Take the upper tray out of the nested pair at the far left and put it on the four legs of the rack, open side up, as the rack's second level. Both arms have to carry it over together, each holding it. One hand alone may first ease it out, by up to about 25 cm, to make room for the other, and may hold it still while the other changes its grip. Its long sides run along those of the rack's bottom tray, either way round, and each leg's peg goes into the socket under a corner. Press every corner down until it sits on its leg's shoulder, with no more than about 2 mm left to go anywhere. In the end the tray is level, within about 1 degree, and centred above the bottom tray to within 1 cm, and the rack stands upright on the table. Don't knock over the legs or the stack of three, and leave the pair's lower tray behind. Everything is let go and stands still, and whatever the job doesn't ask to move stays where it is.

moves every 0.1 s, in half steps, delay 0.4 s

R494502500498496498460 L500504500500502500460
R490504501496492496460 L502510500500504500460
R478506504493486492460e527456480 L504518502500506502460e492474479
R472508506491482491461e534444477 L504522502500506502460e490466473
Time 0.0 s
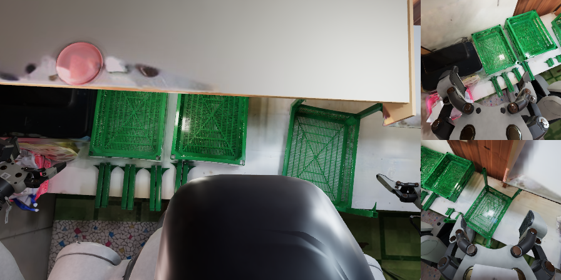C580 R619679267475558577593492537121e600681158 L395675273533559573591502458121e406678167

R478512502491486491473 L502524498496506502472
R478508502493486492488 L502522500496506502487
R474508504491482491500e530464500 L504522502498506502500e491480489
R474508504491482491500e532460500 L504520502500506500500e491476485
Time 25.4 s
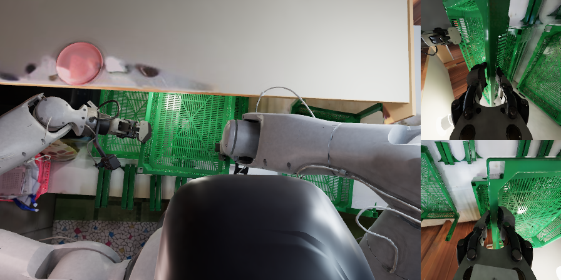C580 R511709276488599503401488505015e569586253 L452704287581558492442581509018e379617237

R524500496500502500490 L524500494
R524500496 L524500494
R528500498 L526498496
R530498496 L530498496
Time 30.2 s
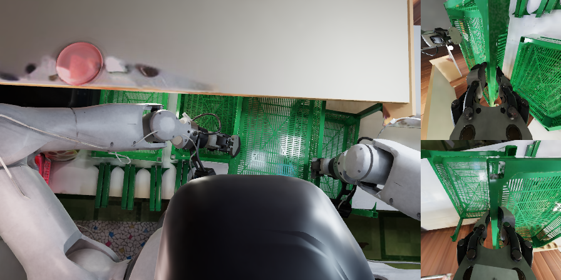C580 R575709263488599503401488510015e603579221 L517704278581558488443582511018e410616268

R530500494 L529502492
R522500494 L521502492
R522500494 L521500492
R528500494500502500490 L525500492500502500490
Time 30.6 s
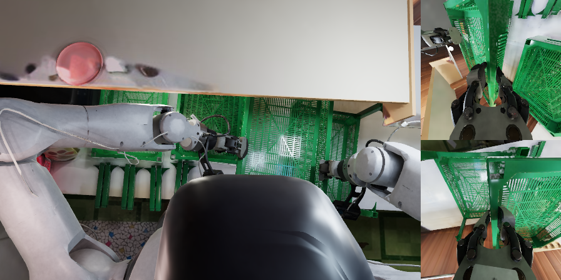C580 R580709262488599503401488510015e604578219 L522704276580558488443581511018e415616271

R530498494 L529500492
R531498492 L529502492e537492509
R531500492 L529502492e539490509
R530500494 L529502492
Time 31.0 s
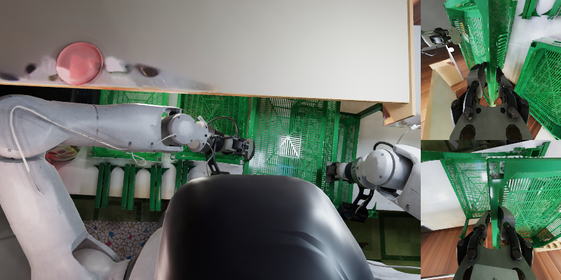C580 R585709261488599503401487510015e604578217 L527704275580558487443581512018e419616272

R522498496 L522500494
R524498494500502500490 L521500492500504502490
R528500494 L525500492
R529500492 L529502490
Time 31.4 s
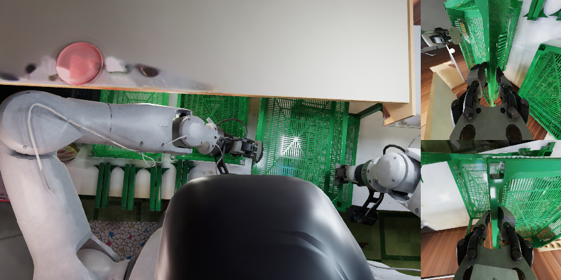C580 R591709259488599503401487511015e605578214 L533704274581558487443582512018e425616274

R531500492 L529502488
R531500492 L529502490e537494505
R529498492500502498490 L529502490e536492503
R522498494 L521502492
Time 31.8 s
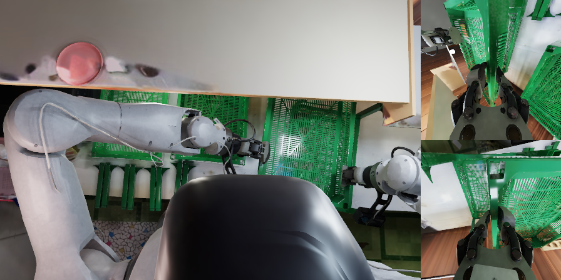C580 R596709258487599504402487511015e605577213 L538704273580558487443581513018e429616275

R520498496 L519500492
R522500496 L521500492
R524500494 L521500492
R520500494 L519500492e526492500
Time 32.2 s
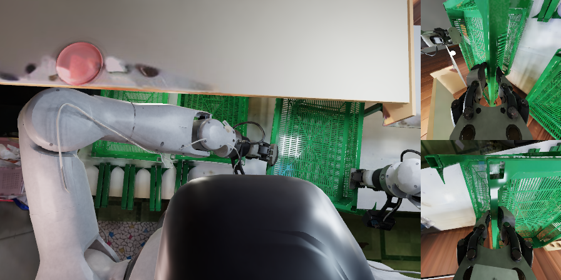C580 R601709256488599503401488512015e605577212 L544704272580558486443581513018e435616276

R518500497 L517500493e528490500
R516500497 L516500495
R516498497 L514500495
R514498497 L514500495
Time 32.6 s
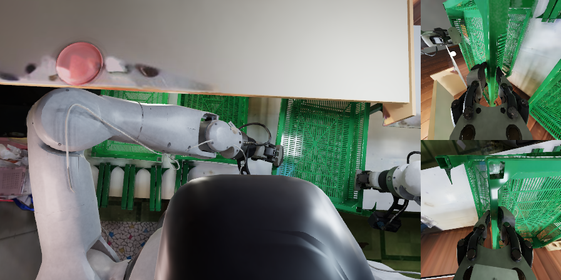C580 R605709255488599503401488512015e605577211 L548704271580558486443581513018e438616277

R514500497 L512502495
R512500497 L510502495
R510500497500502500490 L510500495e518492499
R510500499 L508500495e520490496
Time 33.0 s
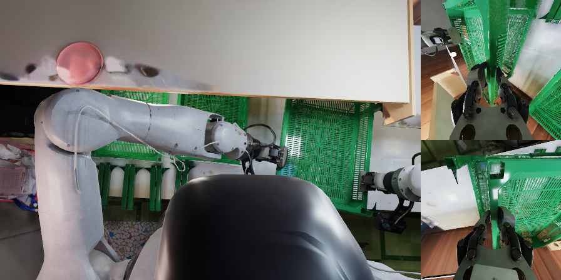C580 R608709254488599503401488512015e605577211 L551704270580558486443581513018e442615277

R510500499 L508500497500502500490
R510500499 L508502495
R510500497 L510502495
R510500499 L510500493
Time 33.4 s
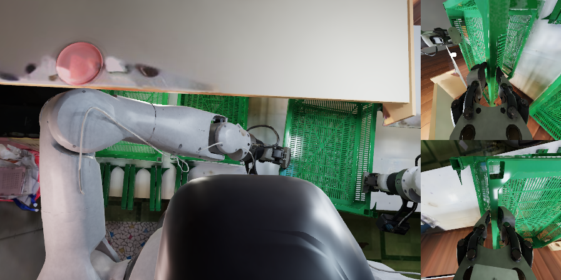C580 R610709254488599503402488513015e606578211 L552704269580558486443581513018e444615277

R510498499 L510500493
R512500499 L510500495
R512500497 L510500493
R510500497 L508500493e518492497
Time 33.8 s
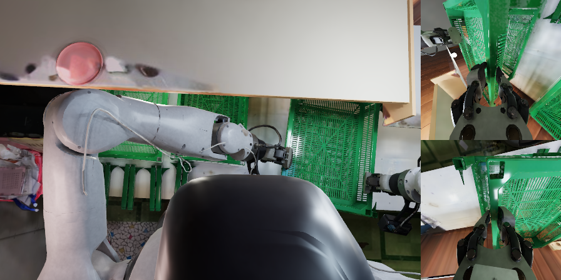C580 R611709253488599503402488513015e606578211 L554704269580558486443581513018e446615277

R508500499 L508500495e516490497
R506498502 L504500498
hold
hold
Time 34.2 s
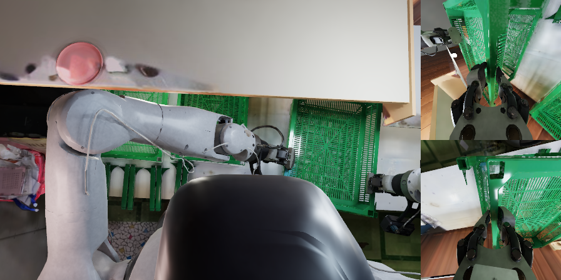C580 R613709253488599503402488513015e606578210 L555704269580558486443581513018e447615277

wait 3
R504500500 L504500496
R508500499 L506502496
R506500502 L504502498
R506500502 L506502498
R508502499 L508502497
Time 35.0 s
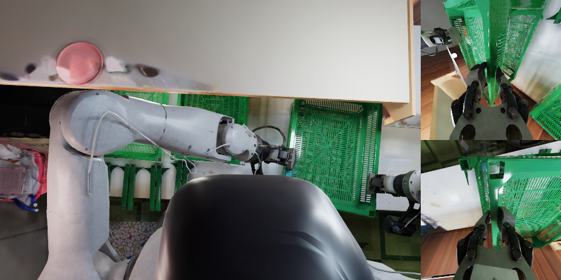C580 R614709253488599503402488513015e606578210 L556704269580558486443581513018e449614276

R510502499 L508502495
R508502499 L508502495
R508502499 L508502495
R506502500 L506502496
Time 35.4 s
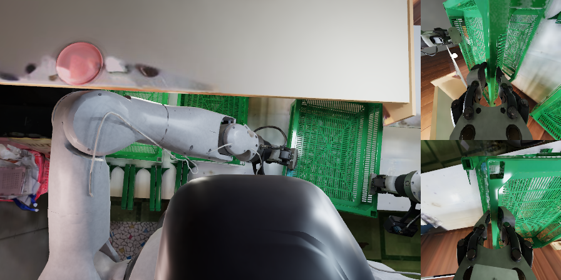C580 R615709252488599503402488513015e606578210 L557704269580558486443581513018e450614276

R506502500 L506502498e514494497
R508502499 L506502498e516494497
R508502499 L506502498
R508504499 L506502496
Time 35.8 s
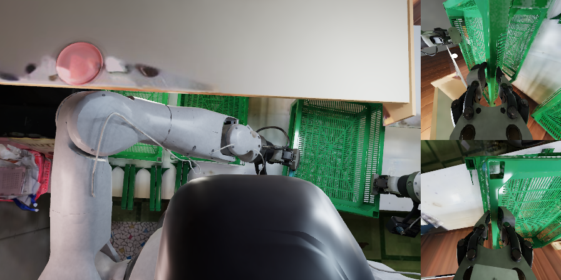C580 R616709252488599504402488513015e607578210 L559704268580558486443581514018e451614276

R508504499 L508504495
R508502499 L508504497500502500490
R508502497 L508502497
R508502497 L508502495
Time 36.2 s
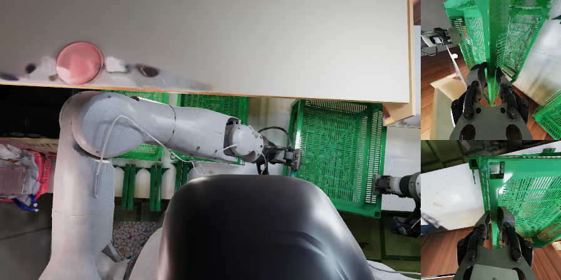C580 R618709252488599504402488513015e607578210 L560705268580558486443581513018e453614276

R508502497500502500490 L508502495
R508502497 L508502495
R510502497 L508502495
R508502499 L508502495
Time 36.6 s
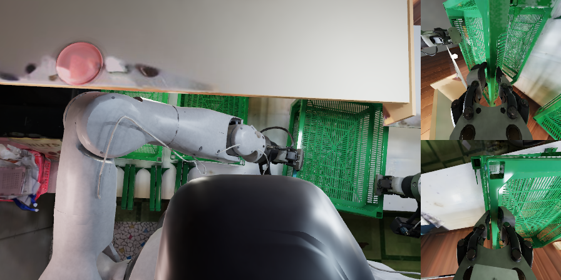C580 R619709252488599504402488513015e607579210 L562705268580558485444581514018e455614276

R508504499 L508502495e514496497
R510504499 L508504495e514496497
R508502499 L508502497
R508502499 L508502497
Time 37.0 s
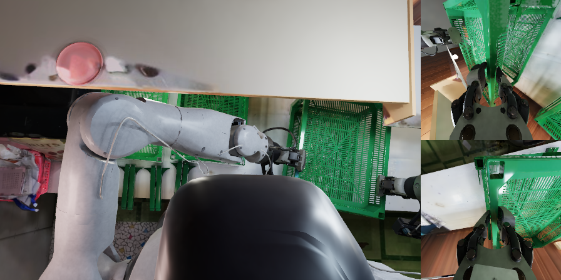C580 R621709251488599504402488514015e608579210 L563705268580558485444581514018e456615275

R508502499 L508502495
R508504497 L506502496
R508504497 L506504496
R508506499 L506506496
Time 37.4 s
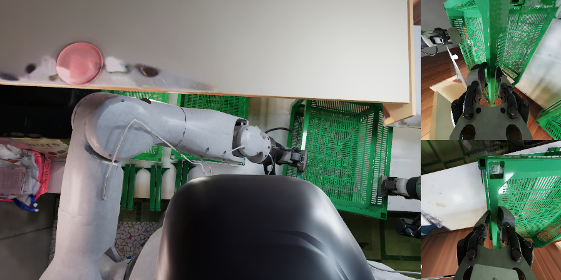C580 R622709251488599504402488514015e608579210 L565705268580558485444581514018e458615275

R508506499 L508506495
R508506499 L508506495
R508506499 L506506496
R506508500 L504508498
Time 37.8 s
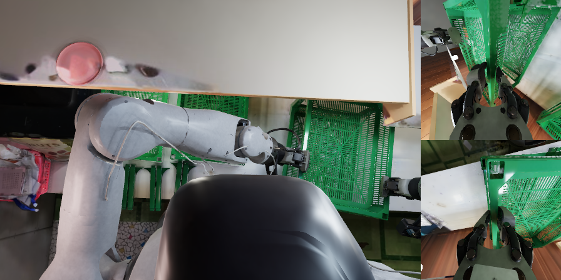C580 R623710251488599504402488514015e609580210 L566705267580558485444581514018e459615275

R504510500 L504508498
R502510500 L502510498
R502510500 L502510498
R502510500 L502510498
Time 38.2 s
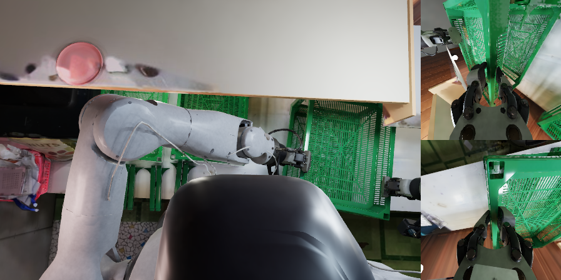C580 R625711250488599504402488514015e610581211 L568706267580558485444581514018e460616275

R502508500 L502508498
R502508500 L500508498
R502510500 L500510498
R502510500 L500510498
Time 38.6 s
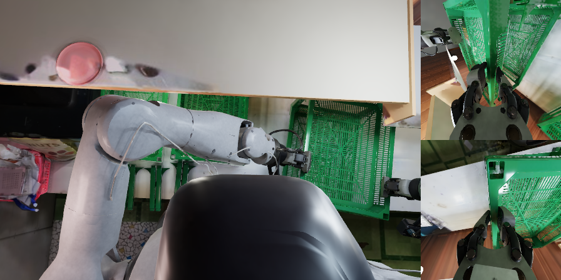C580 R625712250488599504402488514015e611581211 L568708267580558485444581514018e461617275

R502510502 L500510498
R502510502 L500510498
R502510502 L500510498
R502510502 L500510500
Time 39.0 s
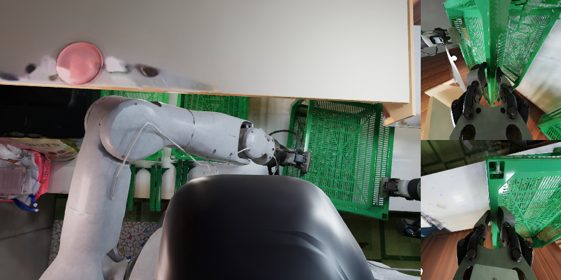C580 R625714250488599504402488514015e611582212 L568709267580558485444581514018e462618275

R502510502 L500510500
R502510502 L500510498
R502510502 L500510498
R502510502 L500510500
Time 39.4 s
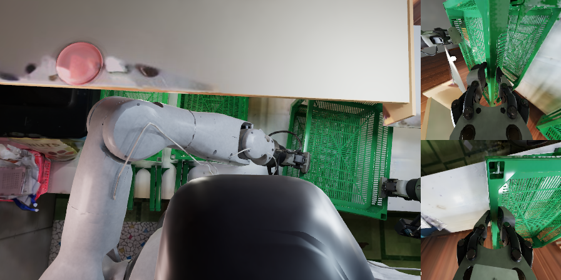C580 R626715250488599504402488514015e612583213 L568711267580558485443581514018e462619275

R502506502 L500506500
R500506502 L500506498
R500508502 L500508500
R500510502 L500510500
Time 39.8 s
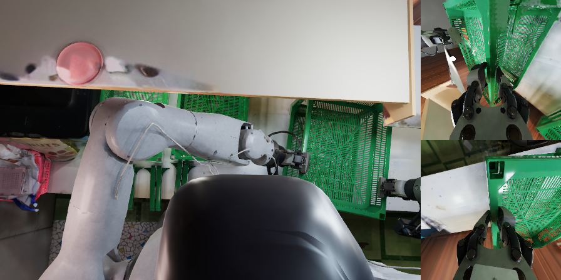C580 R626717250488599504402488514015e613584213 L568713267580558485443581514018e463621275

R500506502 L500506498
R500506502 L500506498
R500508502 L500508498
R500508502 L500508500
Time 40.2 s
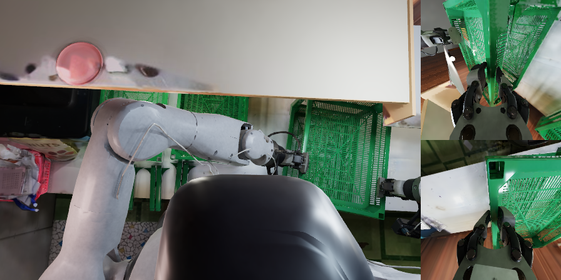C580 R626718250488599504402488514015e614585214 L568714267580558485444581514018e463621275

R500508502 L500508500
R500510502 L500510498
R500508502 L498508498e510498497
R500508502 L498508498e510498497
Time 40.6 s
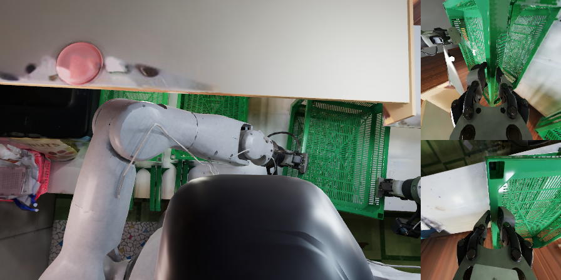C580 R626719250488599504402488514015e615586214 L569715267580558485443581514018e463622275

R500510502 L498510498
R500508500 L500508498
R500508500 L500508498
R500510502 L500510498
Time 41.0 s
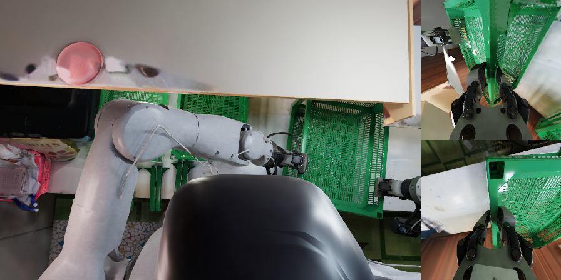C580 R626720250488599504402488514015e615587214 L569716267580558485444582514018e464623275

R500508500 L498508498
R500500500 L500500500
L500500500500500500490
hold
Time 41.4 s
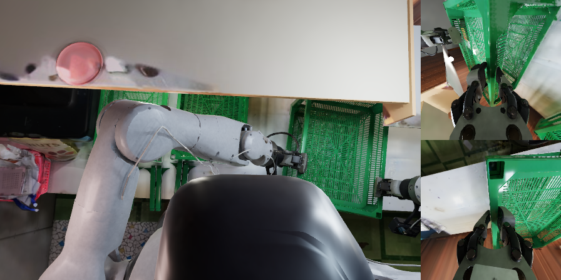C580 R626721250488599504402488514015e616587215 L569717267580558485444582514018e465623275

hold
hold
L498504498
R498504498 L498506498
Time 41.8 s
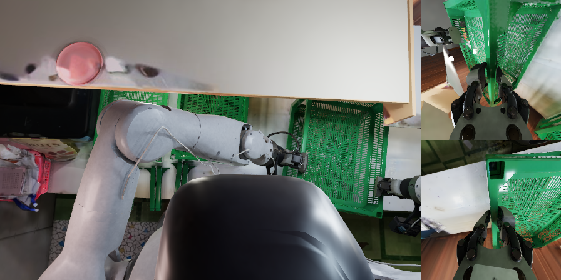C580 R626721251488599504402488514015e616587215 L569717267580558485444582514018e465623275

R498504498 L498506498
R496506498 L496508496
R496506498 L496510496
R496508496 L494512496
R494508496 L494512496
R494510496 L492514495
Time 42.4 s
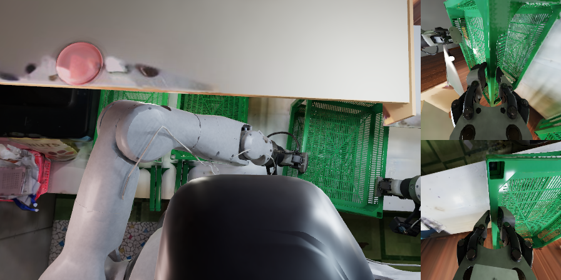C580 R626721251489599504402488514015e616587215 L569717267581557486445582514018e465624275

R492510495 L492516495
R500500500 L500500500500500500490
R500500500500500500490
hold
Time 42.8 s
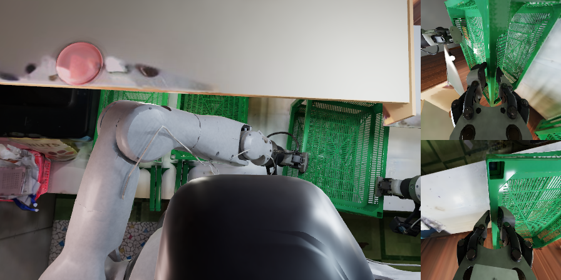C580 R627722251489599504402489514015e616587215 L569717267582556486445583514018e465624275

hold
hold
hold
R498502500500500500531 L498502500500500500533
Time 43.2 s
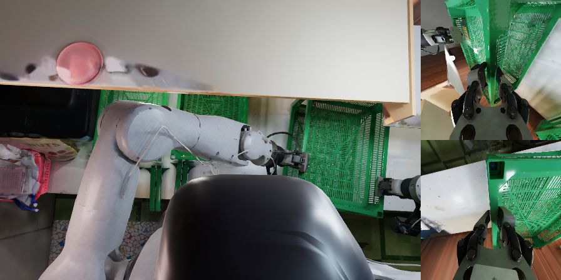C580 R627721251489599504402488514015e616587215 L570717267582556486446583513018e465624275

R498502500500500500531 L498502500500500500533
R498502498500500500525 L500502500500500500526
R498502498500500500507 L500500504500500500507
R498502496 L500498504
R500502496 L500498506
R500502496 L500498506
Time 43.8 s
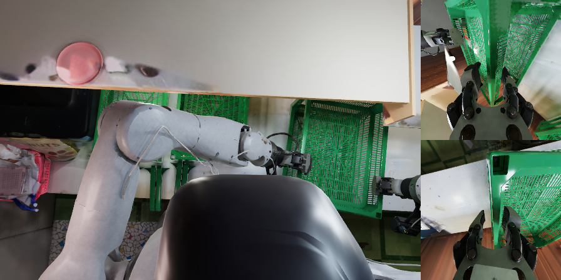C580 R627721251489599505402488514042e616587215 L569717267582556485446583514046e465624275

L500498506
L500498506
L500498506
R500482498 L483486507
R502464498 L465476511
R508434499 L441458513
R512414499 L423446514
R514424501 L433452513
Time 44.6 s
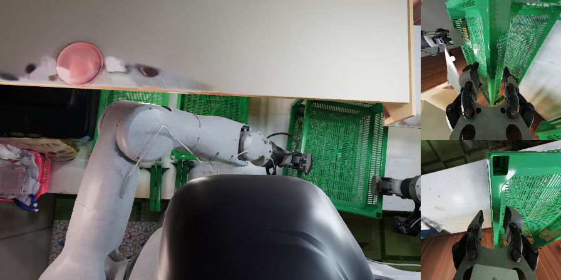C580 R627721251489599505402488514045e615587215 L569717267582556485446583514049e464623275

R512442501 L451464510
R504470500 L474482502
R502488502 L492494503
hold
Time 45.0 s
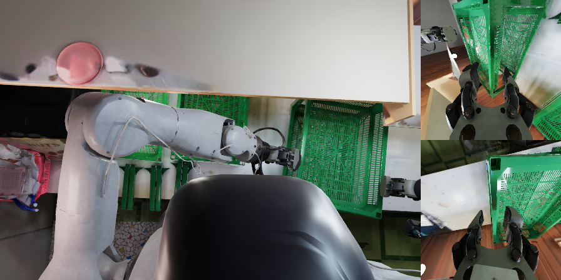C580 R627709250488599504402488514045e609580211 L557709269582556485446583513049e455615276

hold
hold
hold
hold
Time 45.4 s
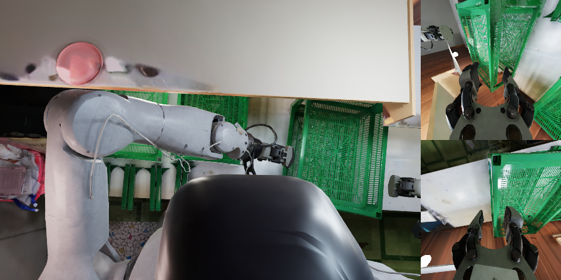C580 R629703250489599505402489514045e605577209 L552705270582556486446583514049e450611275

hold
hold
hold
hold
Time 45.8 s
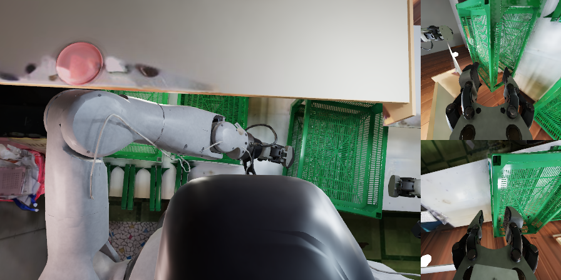C580 R629703250489599504402489514045e605577209 L552705270582556486446583514049e450611275

hold
hold
hold
hold
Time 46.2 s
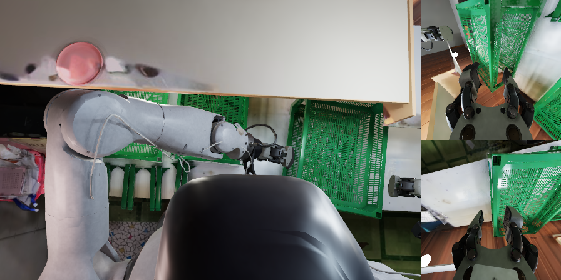C580 R628703250489599504402489514045e605577209 L552705270582556486446583514049e450611275

done
